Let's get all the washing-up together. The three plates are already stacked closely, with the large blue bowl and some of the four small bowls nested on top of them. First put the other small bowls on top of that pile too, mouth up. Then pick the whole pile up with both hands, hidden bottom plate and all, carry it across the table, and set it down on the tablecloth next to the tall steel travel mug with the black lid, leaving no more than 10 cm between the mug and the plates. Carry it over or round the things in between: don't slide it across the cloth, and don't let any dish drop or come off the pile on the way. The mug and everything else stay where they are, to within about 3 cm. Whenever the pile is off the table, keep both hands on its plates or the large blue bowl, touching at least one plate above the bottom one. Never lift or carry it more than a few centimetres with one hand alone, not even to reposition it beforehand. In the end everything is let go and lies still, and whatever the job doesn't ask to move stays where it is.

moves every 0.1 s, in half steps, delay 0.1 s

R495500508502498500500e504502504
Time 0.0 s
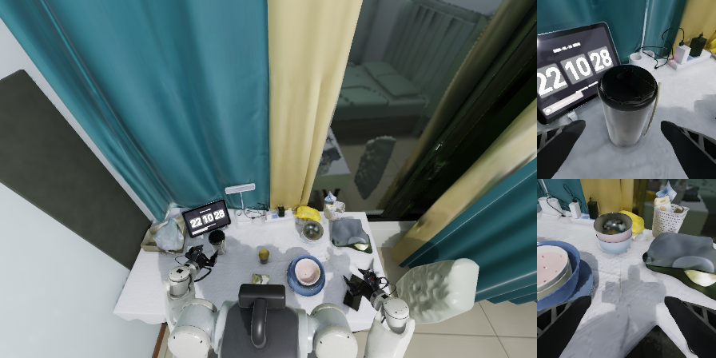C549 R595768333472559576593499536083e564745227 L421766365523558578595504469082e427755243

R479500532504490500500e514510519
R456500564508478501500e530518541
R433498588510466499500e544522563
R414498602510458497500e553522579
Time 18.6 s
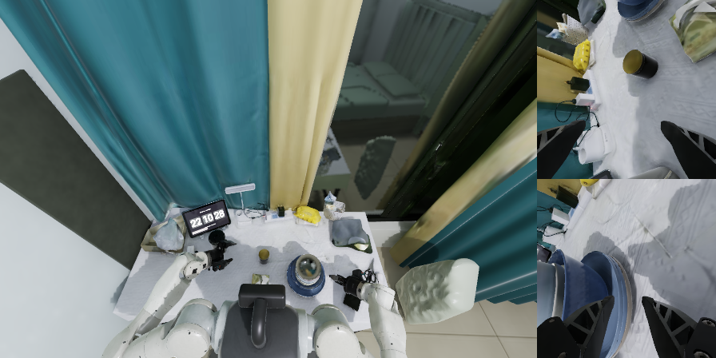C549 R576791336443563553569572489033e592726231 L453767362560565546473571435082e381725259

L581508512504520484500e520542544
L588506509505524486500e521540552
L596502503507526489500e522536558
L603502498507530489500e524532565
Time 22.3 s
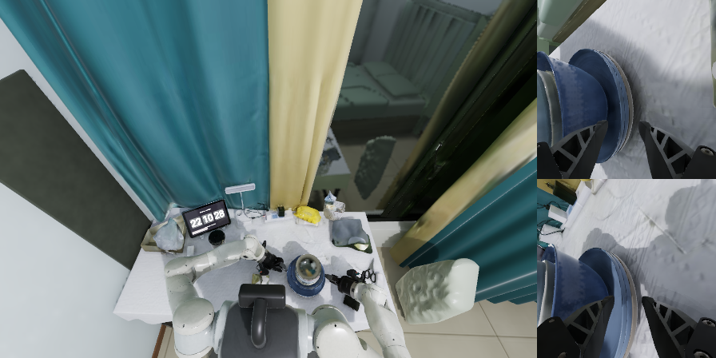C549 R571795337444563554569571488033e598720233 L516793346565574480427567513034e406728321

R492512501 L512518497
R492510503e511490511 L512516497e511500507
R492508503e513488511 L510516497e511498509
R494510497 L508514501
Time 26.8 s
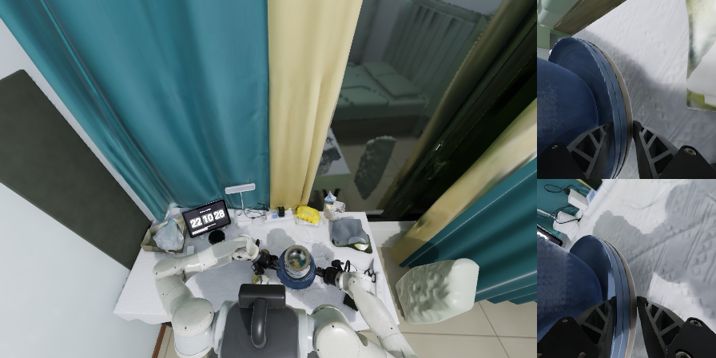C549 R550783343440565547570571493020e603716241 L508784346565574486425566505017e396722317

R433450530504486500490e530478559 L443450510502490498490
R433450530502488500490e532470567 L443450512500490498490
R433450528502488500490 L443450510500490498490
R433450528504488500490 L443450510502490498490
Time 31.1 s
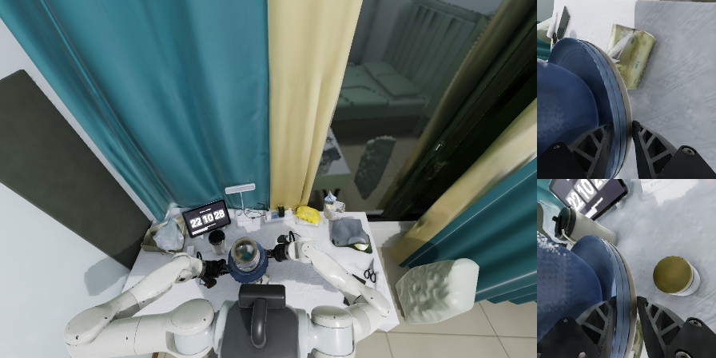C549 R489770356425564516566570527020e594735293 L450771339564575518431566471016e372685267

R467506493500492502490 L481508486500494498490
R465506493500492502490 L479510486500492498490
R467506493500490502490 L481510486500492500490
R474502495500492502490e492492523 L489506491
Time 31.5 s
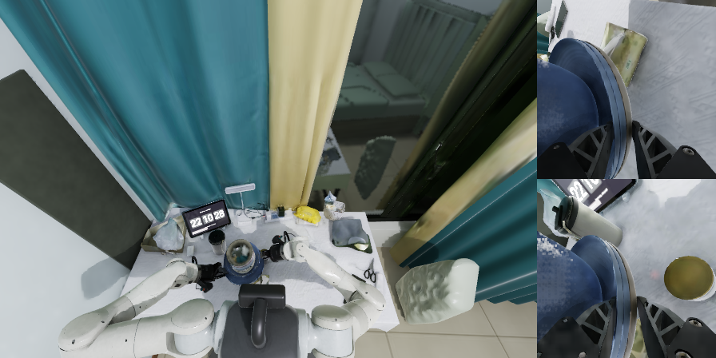C549 R484772355424564512564570530020e591735297 L445773336563574522433567468016e372682263

R474502495500494502490e495488526 L489506491500494498490
R471504493500492502490 L485508488500492498490
R465506493498490502490 L481510486498492498490
R465506493498490502490 L481508486500492500490
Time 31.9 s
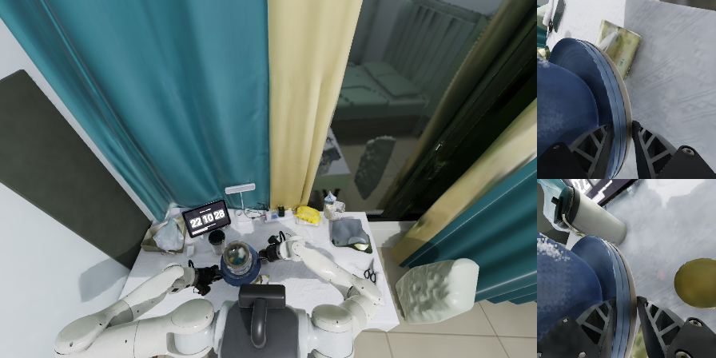C549 R479774355424564508563570533020e589735301 L442774334562574524434567464016e373680261

R465504493500492502490 L479508488500492500490
R465506493500492502490e487490529 L481508486500494498490
R465506493500490502490e487486533 L481510488500494498490
R473502493500492502490 L489506491
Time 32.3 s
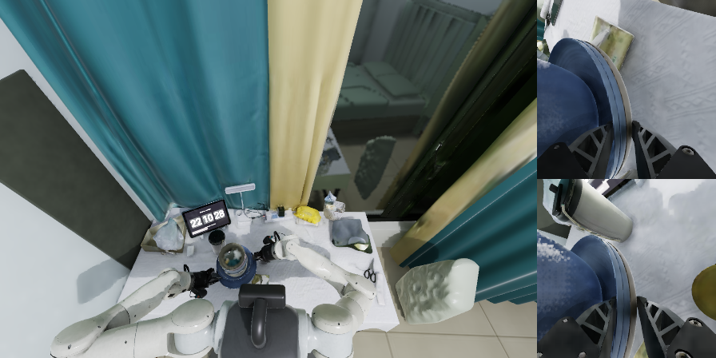C549 R474776354424564504561570536020e585735305 L437777332561574527436566461016e374677258

R473502493500492502490 L487506491500494500490
R469504491500492502490 L485508488500492500490
R465504491500492502490e481492528 L481508486500492498490
R465504491500490502490e483486530 L481508488500492498490
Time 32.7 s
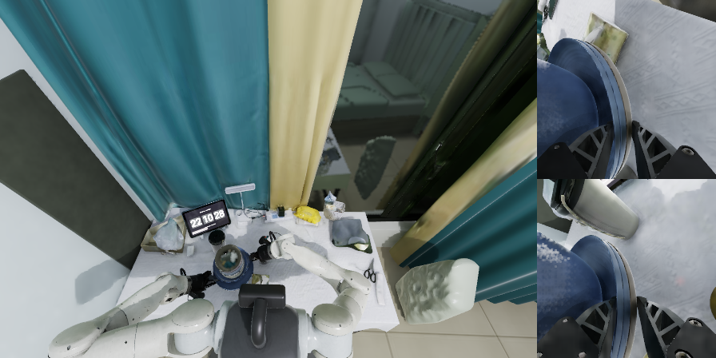C549 R469778354424564501560570539020e582735309 L434778330559575530438566458016e375676257

R465504493500490502490 L483508490500492498490
R465506493498490502490 L483510488500492500490
R465506491498490502490 L481508488500492500490
R471502491500492502490e484488523 L485506490
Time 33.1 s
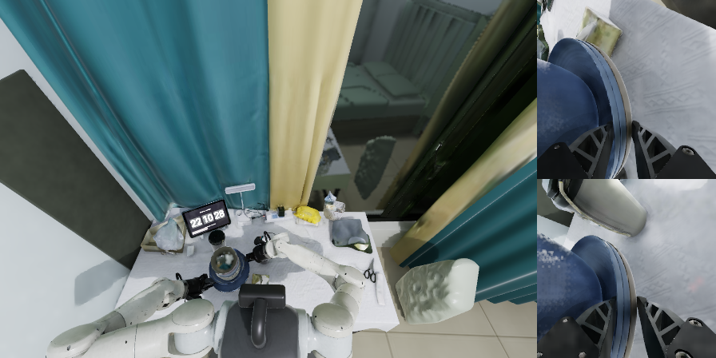C549 R463780353424565497558570542020e578734314 L429781327558575533440566455015e375674255

R471502491500494502490e486484525 L487506491502496498490
R469502491500492502490 L485508490502494498490
R465504491500490502490 L481508488500492500490
R465504491498490502490 L481508490500492500490
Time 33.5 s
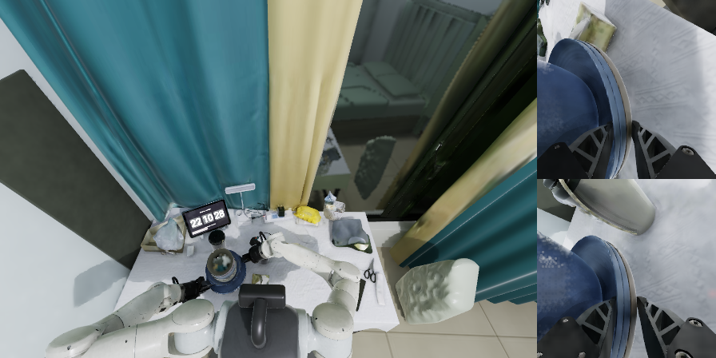C549 R459782353424565494556570545020e574732318 L426782325557574536442566453015e376673254

R465504491498492502490 L481508488500492500490
R465504491500492502490e475484526 L481508490500492500490
R465504491500490502490e475480528 L483508490500494498490
R471502491500492502490 L487506493502494498490
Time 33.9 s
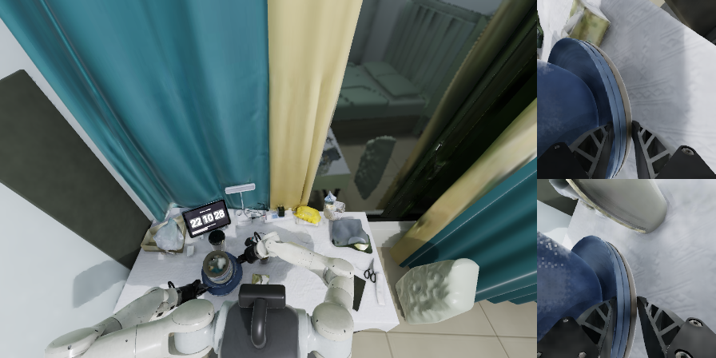C549 R453784352424564490553570547020e569732321 L421784323554575538445566449015e377672253

R471504491498492502490 L487508491502494500490
R469506491498492502490 L485510490500494500490
R467508491500492502490e470488521 L483512490500494498490
R467508489500492502490e470484521 L483512490502494498490
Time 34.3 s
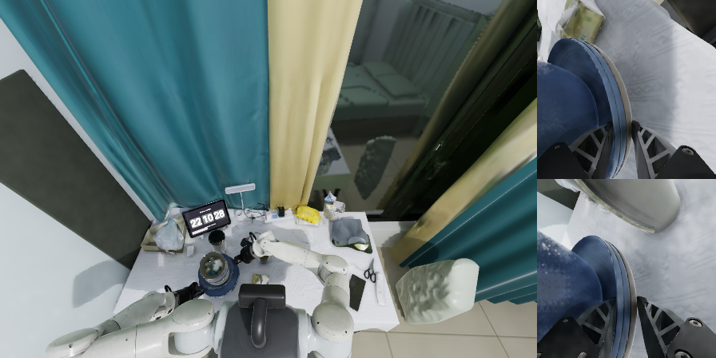C549 R448787352425564486551570550020e564731324 L418787321553575541447566447015e377672253

R469508491500492500490 L485512490502494500490
R471508491498492502490 L487512493500494500490
R473508491498492502490 L488510495500494500490
R479504492 L492506495
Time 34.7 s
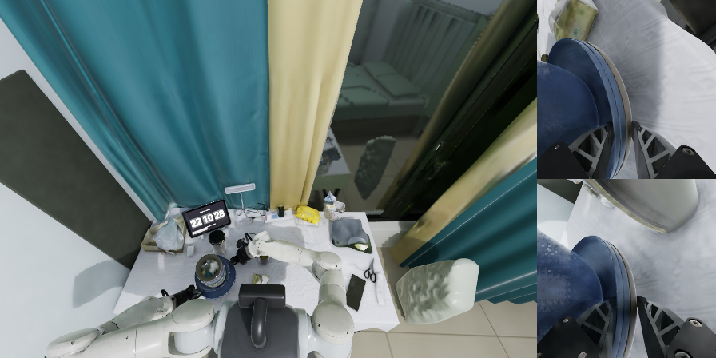C549 R443789351425564483549570552020e558729327 L414789319551575543450566444015e376672254

R485506492e487486513 L496508498
R489510493e489484513 L500514500
R491510493 L500514500
R489508493500496502490 L500512500502498498490
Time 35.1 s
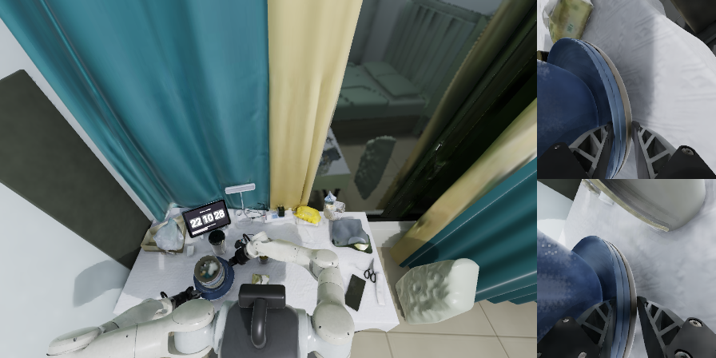C549 R441792351426564482548570552020e555728329 L413792318550575544450566444015e376673255

R489508493 L500512500
R489508493 L500510500
R489506493 L500508500
R491504493 L500508500
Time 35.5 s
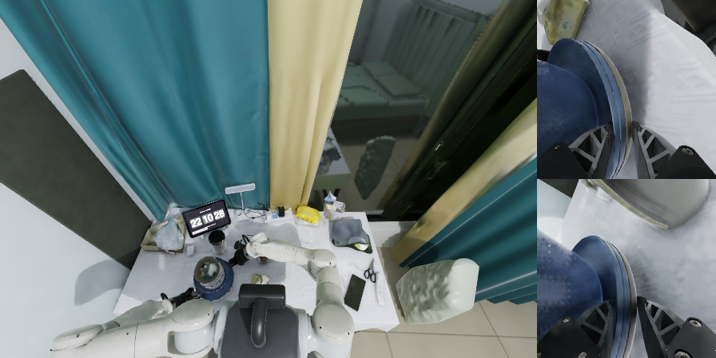C549 R441794351426564481547570553020e554728329 L412795318550575544451566444015e375675256

R491504493e489490507 L502508500
R491502493e489488509 L502504500
R492500495 L502504502
R492502495 L504504502
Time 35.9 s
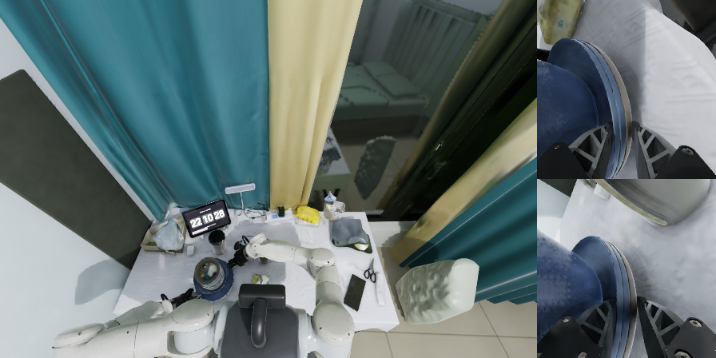C549 R440796350426564481547570553020e553727330 L412796318550575544451566443015e374676257

R493502493 L504506502
R493502493 L502506502
R493502493 L502506502
R493502493 L502504500
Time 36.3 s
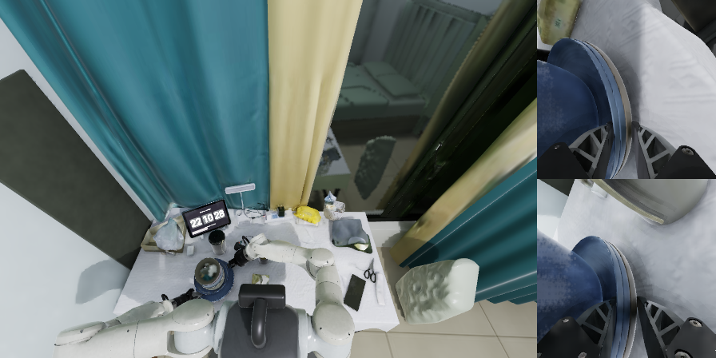C549 R440797350426564481548570553020e552727330 L412798318550574544451566444015e374678258

R493502493 L502506500
R493504493 L502506500
R493506491 L502508500
R493506491 L502508502
